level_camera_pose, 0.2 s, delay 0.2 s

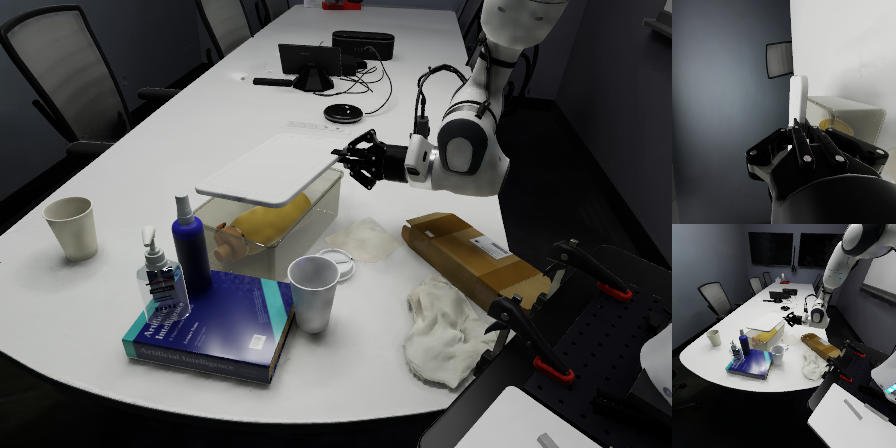R 25 444 893, -90 12 42, 9 99 -8, 13. Camera 610, 3 57 82, 100 -5 0
R506611473410512542509599492013

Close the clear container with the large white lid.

R503610466410513541511599494000
